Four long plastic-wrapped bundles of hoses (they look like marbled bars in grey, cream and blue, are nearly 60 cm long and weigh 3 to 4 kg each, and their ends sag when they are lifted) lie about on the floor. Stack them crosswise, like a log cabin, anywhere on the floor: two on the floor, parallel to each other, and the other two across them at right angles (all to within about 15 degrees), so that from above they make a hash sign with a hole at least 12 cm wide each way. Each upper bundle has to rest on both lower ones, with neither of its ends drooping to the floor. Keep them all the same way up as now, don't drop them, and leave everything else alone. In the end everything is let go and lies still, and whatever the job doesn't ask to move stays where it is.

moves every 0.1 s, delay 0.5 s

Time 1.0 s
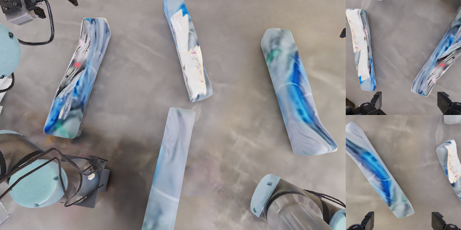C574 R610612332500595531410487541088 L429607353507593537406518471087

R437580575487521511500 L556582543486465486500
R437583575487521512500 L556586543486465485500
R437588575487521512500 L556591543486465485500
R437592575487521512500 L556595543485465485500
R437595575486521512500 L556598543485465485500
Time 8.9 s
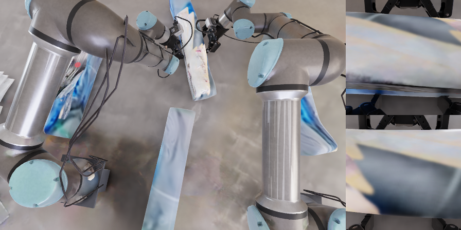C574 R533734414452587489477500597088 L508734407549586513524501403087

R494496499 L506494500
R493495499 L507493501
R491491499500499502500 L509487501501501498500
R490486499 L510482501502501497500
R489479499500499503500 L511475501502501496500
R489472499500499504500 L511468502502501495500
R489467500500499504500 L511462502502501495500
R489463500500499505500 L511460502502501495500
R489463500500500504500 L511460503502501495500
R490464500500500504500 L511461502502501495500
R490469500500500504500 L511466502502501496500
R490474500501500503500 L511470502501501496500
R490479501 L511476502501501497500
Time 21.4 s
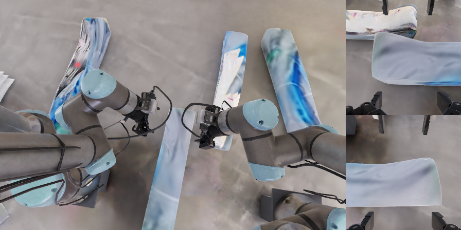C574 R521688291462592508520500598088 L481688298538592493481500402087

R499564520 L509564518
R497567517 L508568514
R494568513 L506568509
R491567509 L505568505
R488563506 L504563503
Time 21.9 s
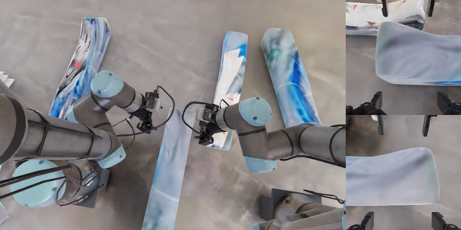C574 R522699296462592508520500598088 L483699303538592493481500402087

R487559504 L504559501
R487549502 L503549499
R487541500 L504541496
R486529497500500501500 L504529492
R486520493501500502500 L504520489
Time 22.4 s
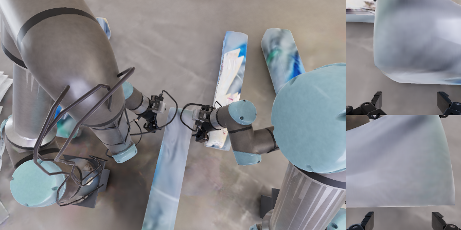C574 R521719301463592508520500598088 L486719307538592493481500402087

R486512490501500503500 L504512486
R485506487501500504500 L504507483
R486503486501500504500 L503504483
R486501486500500504500 L503502482
R488500488500500503500 L503501485
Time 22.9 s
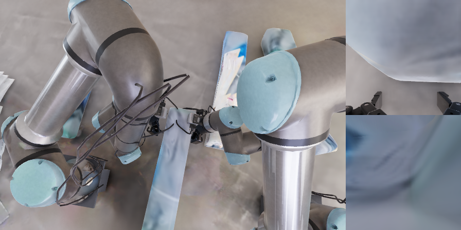C574 R517732301463592508520500598088 L486732307538592493481500402087

R489500490 L503500488
R490499492 L504499491
R490498494500499503500 L506498493500501498500
R500500500500500500500 L500500500500500500500
R500500500
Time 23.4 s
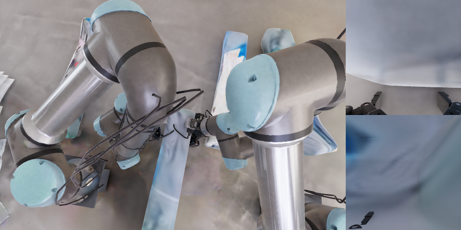C574 R513735298460591509520499598088 L488735302538592493481500402087

hold
hold
hold
hold
hold
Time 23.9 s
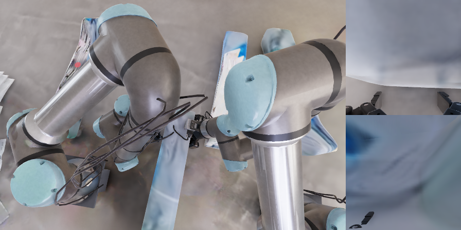C574 R513735296459591509520499598088 L487735301538592493481501402087

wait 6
R499500500500500501500 L502499500
L502499500500500499500
R498500500500499502500 L503499500500501498500
R498500500 L503499500
R497500500 L504498500
R497500500 L504498500500501497500
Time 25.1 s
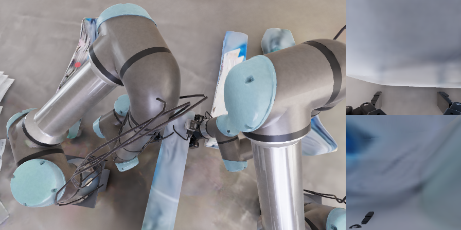C574 R513735296459591509520499598088 L487735301538592493481500402087

R497499500 L504498500
R496499501500500502500 L505498500500501497500
R496499501 L505498500500500497500
R495499501 L506497500500500497500
R495499501 L506497500500500496500
R494499501501499502500 L507497500500501496500
R494499501 L507497500500501496500
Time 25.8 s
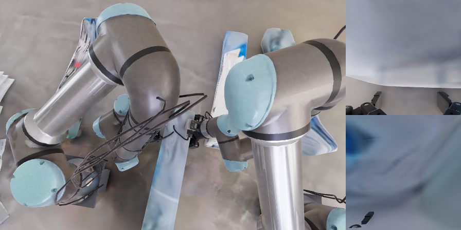C574 R512735296458591509520500598088 L487735301539592493481500402087

R494499501 L507497500500501497500
R494499501 L507497500
R493500501 L506498500
R493500501 L506498499
R500500500500500500500 L500500500500500500500
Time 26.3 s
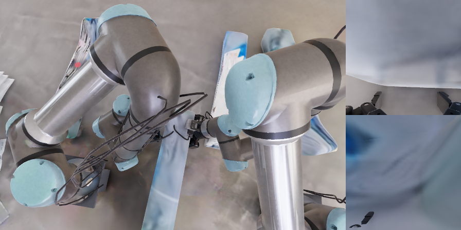C574 R512735296458590509520500598088 L487735301540591492481500402087

hold
R504501498 L495502500
R504501498 L490504500
R504501498 L490504500
R503501499 L491504500
R502502499 L494503499
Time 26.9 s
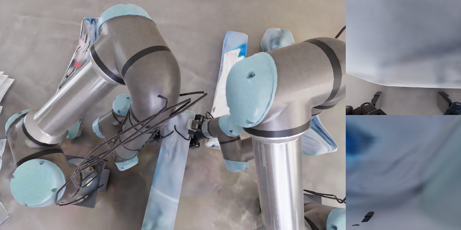C574 R513735296457590509520500598088 L488735301541591492480501402087

R501501499 L496502499
L497502499
L497501499
L498501499
hold
hold
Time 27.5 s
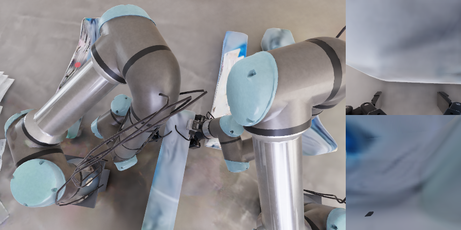C574 R514735296457590509520500598088 L486736301541591492481501402087

hold
hold
hold
R499501500
R498502500 L501500499
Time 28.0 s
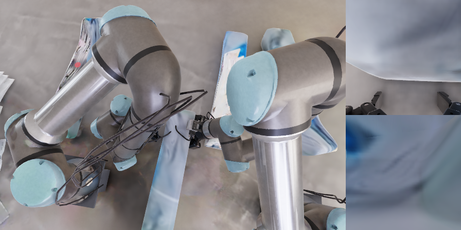C574 R514735296457590509520500598088 L485736301541591492481500402087

R497503499 L501501498500500501500
R496505497 L502501497
R495505497 L502501497500500502500
R494505498 L501501497
R494504499 L501501497500499502500
R494503500
R493501501500499500500
R493500501 L500500499500498500500
R493500501
R493499502
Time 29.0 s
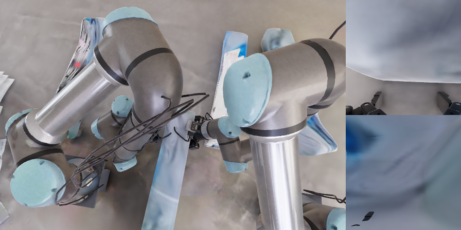C574 R512736295457590509520500598088 L486736300540591492481500402087

R493499502
R494499502500499500500
R495498502
R495498502
R495498502
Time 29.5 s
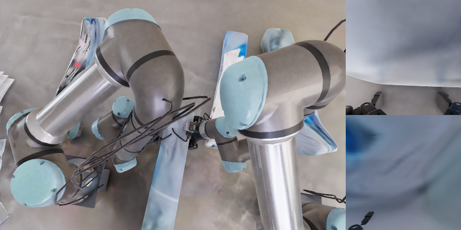C574 R511737295457590508519500598088 L486736299539592493482500402087

R495498502
R495498502
R495497502
R495497502
R495497502
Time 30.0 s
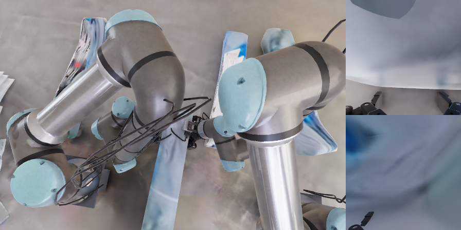C574 R510737295458590508519500598088 L486736299539592493483500401087

R496497502
R496497502
R496497502
R496497502
R496497502
R496497502
R496497502
R496497502
R496497502
R496497502 L501499500
R496496502
R496495502501499502500 L502498500
R495494502 L503497500500500498500
R495493503 L504496500
R496492503502499502500 L505495501500500497500
R496492505502499503500 L506494503500500497500
R497492507502499503500 L507494505500501497500
R498493514 L509495511500501497500
R500493520 L510495517
R502494528 L511496526
R503495535 L512496533
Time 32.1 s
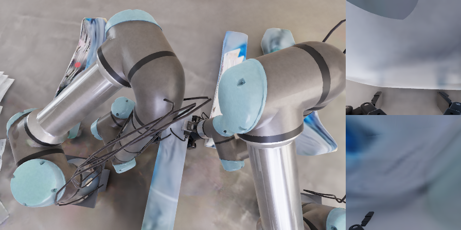C574 R509737296458591508518500598088 L486736299540592493483500401087

R505495542 L513496540
R506496546 L514496544
R507496549 L514496548
R508497551 L514496550
R508496552 L514496551
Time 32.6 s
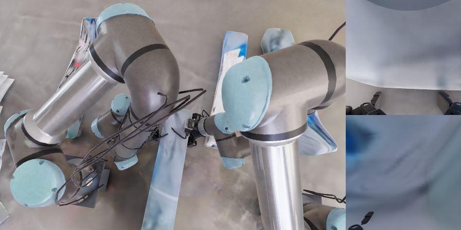C574 R510736299457590508517500599088 L486736302541591493483500402088

R508496552 L514496551
R500500500500500500500 L500500500500500500500
L500500500
R498499491 L498498486
R498499490 L498498484
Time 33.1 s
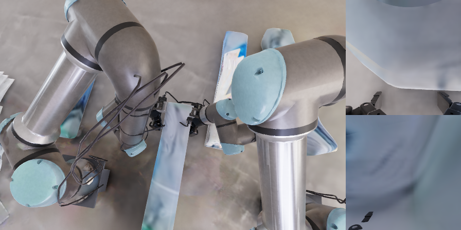C574 R511736310456590508517500599088 L489735313541591493482500402087

R498499493 L499498486
R498499496 L500498492
R498499498 L501498495
R498499499 L502499497
L502499498
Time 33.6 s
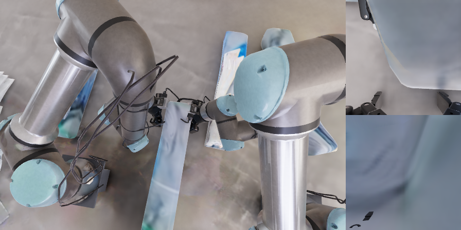C574 R512736313457590508517500599088 L489736317541591493483500401087

L502499499
L502499499
L502499499
L502499499
R498499499 L503498500
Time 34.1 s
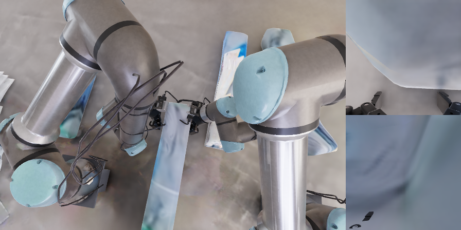C574 R512736312457590508517500599088 L488736314541591493483500401087

R498499499 L503498500
R497497499 L504497500
R497496498 L505496501
R496494498 L505493502
R496492499 L506491502
R496490499 L507489502
R495488499 L507487502501501499500
R495487499 L507486502
R494486499500500500500 L508485502
R494487501 L508486504
R494488503 L507487505
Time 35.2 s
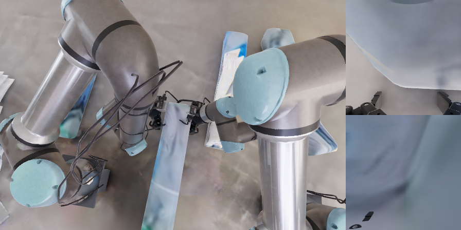C574 R512735312457590508517500598088 L488735314540591492483499401087

R495489508 L508489510
R496491513 L509490515
R497492520 L511492522
R499494526 L512493528
R500494532 L513494533
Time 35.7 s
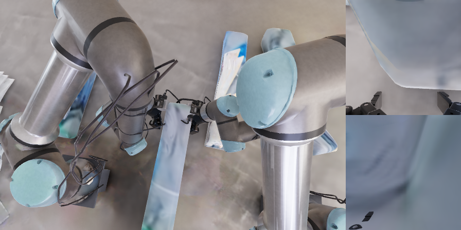C574 R512733312458590508518500598088 L489732315540591493483500402087

R501494535 L514494536
R502494538 L515494539
R502494540 L515494540
R503495542 L516494541
R502494542 L515494541
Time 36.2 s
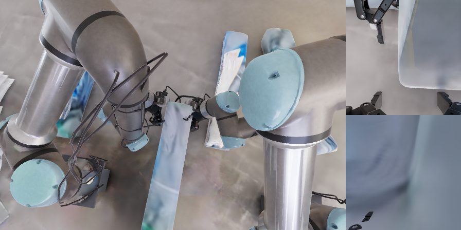C574 R512732315459591507517500598088 L489731318540591492482500402088

R502495543 L515494541
R502495542 L515495541
R502495543 L515495541
R501495543 L514495541
R501495543 L514494541
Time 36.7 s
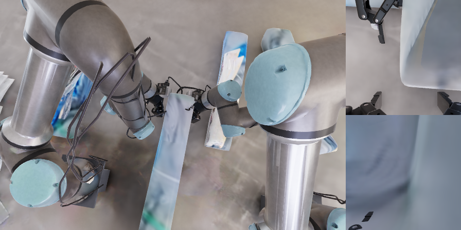C574 R514731325459591507517500598088 L491731329540591493482500402087

R501494543 L514494541
R501495543501499500500 L514494541
R501495543 L514495541
R501495543 L514495541
R502496543 L515495541
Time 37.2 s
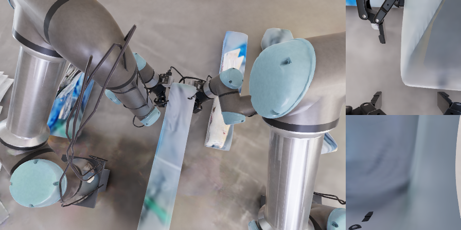C574 R516731337458591507517500598088 L493731341540591493482500402088

R502496543 L515495541
R502496543 L515495540
R502495542 L515495540
R502496542 L515495539501501499500
R501496542 L514495540
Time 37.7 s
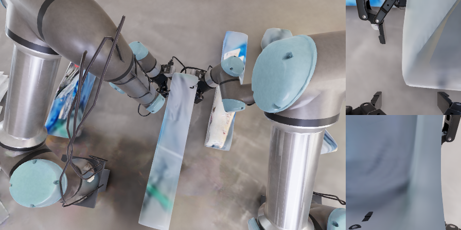C574 R518731349459591507517500599088 L495731352540591493482500402088

R501496542 L514495539
R501496540 L514495537
R500496540 L513495536
R500496536 L513495532
R499495532 L513495528
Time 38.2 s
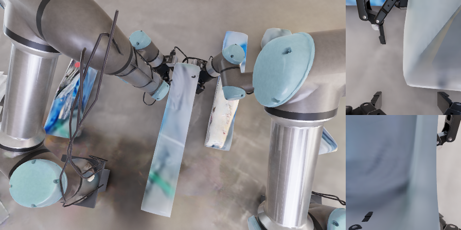C574 R520731360459591507517500599088 L497731364540591493483500402087

R497496526 L511496522
R496496522 L509496518
R495496516 L508496511
R495495511 L508496507
R494496508 L507496504
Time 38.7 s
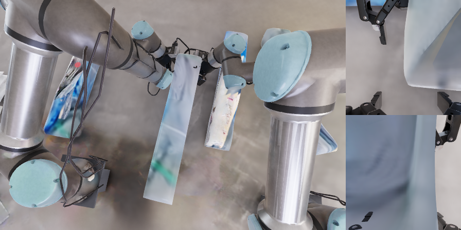C574 R522731371459591507517500599088 L499731375540591493482501402087

R494496507 L507496502
R494496505 L507496501
R494496505 L507496500
R494496505 L507496500
R494496504 L507496500
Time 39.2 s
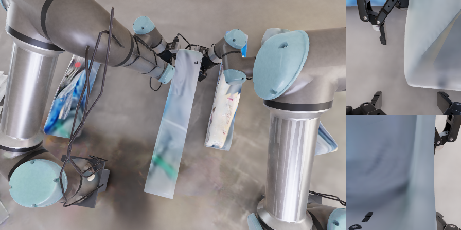C574 R523731375459591507517500599088 L500731380540591493482501402087

R494496504 L507496500
R494495504 L507495500
R494495504 L507495500
R494495504 L507496500
R494495504 L507496500
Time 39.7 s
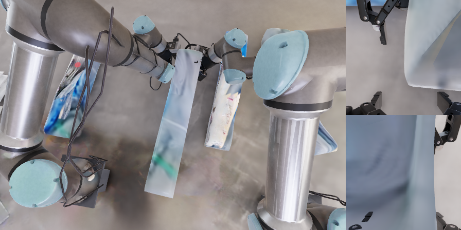C574 R523731376459591507517500599088 L500731380540591493482501402087

R494495504 L507496500
R494495504 L507495500
R494497504 L507497500
R494498504 L506499500
R494502504 L506502500
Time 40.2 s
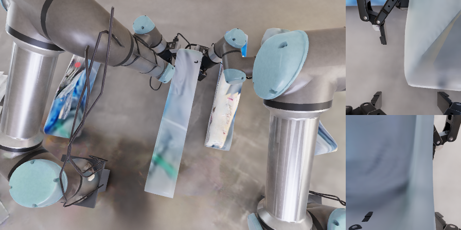C574 R523731376459591507517500599088 L500731380540591493482501402087

R495505504 L505506500500500500500
R495508504 L505509499
R495511503 L504511499
R499511502 L501511499
R502510499 L498510498
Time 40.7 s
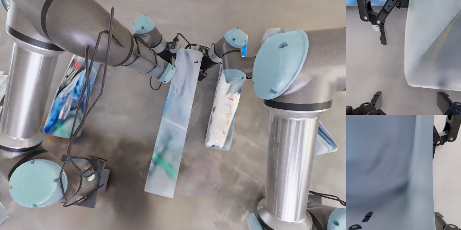C574 R523731376459591507517500599088 L500731380540591493482501402087

R507508497499500500500 L494508498
R512506496 L490506500
R517497497 L486496502
R520489496 L483488503500500501500
R520470496 L481469503
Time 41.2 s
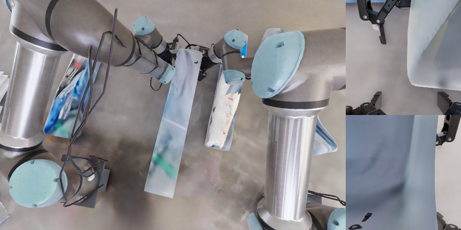C574 R523733377459591508517499599088 L500733381540591494483501401087

R520453496 L481451504
R519434496 L479432504
R518420496 L478418503
R515413492 L471410502
R512410489 L465407500
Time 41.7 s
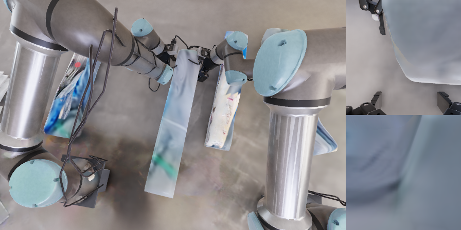C574 R526734376459591507517500599088 L497734381540592493483500402087

R506418479 L454415498
R501427471 L444424497
R496446459500500499500 L431444495
R493463450 L422460494
R489478439 L412476493
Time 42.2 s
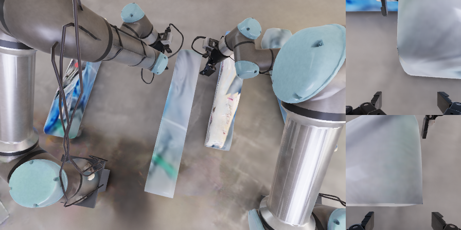C574 R530717375459591507517500599088 L491718381539592493483500401087

R487488432 L406485492
R486494427500500498500 L402491491500500499500
R486497424 L399494491
R486498422 L398496491
R485499421 L397497491
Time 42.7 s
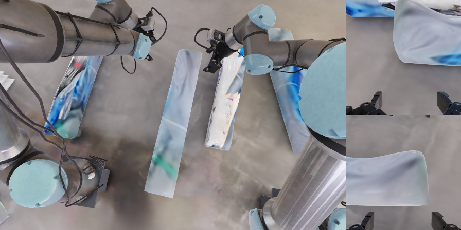C574 R531696367459591507517500599088 L475696380539592493483500401087

R485499421500500498500 L397497491
R485500421 L397497491
R486500424 L397497490
R487500427 L397497490500500499500
R488500436 L397497491
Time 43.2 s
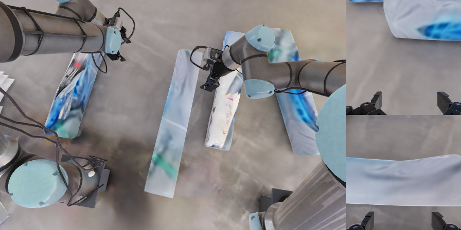C574 R528693346460592507517500599088 L447693377539592493483500401087

R489499443 L397497492
R491499456 L397500492
R493499466500500499500 L397503492
R496500478 L401510492
R498500487 L406515492500501499500
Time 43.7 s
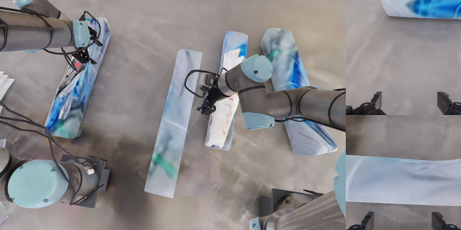C574 R524693322462592507517500599088 L416693374540592493483500401087

R499500493 L416521493
R500500497 L426525494
L442526496
L456526498
L471522499
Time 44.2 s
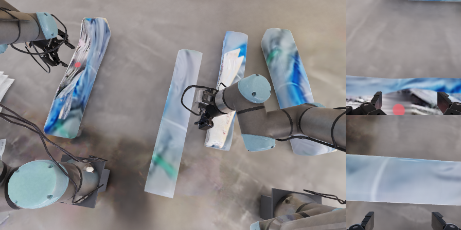C574 R521693308462592507517500599088 L385693371540591493483500401087

L482517500
L490511501
L495506501
L497503501
hold
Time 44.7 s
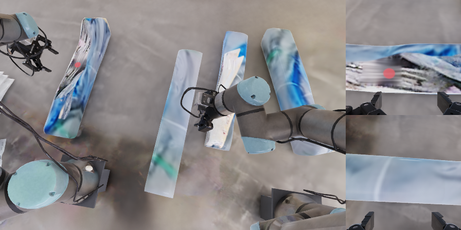C574 R521693306463593507517500599088 L362701369541591493482500402087

hold
hold
hold
hold
hold
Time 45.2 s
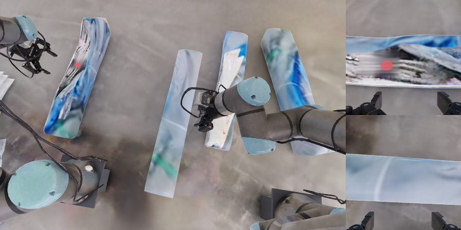C574 R521693306463593507517500599088 L359705368541591493482500402087

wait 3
L501504500
L502509500500500501500
L504521499
L506532498500499503500
L508546497500499503500
L509555497500499503500
L509561498
L508565498500500502500
L506561498
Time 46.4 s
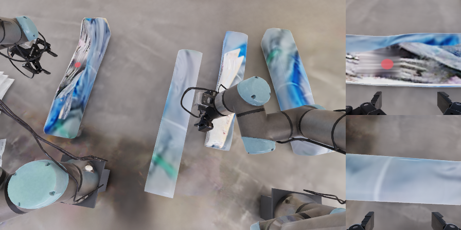C574 R521693306463593507517500599088 L358707369540591493482501402087

L505556498
L507543498
L509531499
L514519499
L518512498
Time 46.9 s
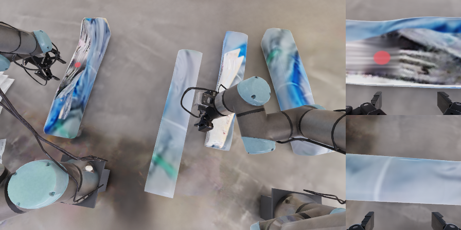C574 R521693306463593507517500599088 L361720368538592494483500401087

L523507496
L526504495
L529503495499501500500
L533501494
L534500494
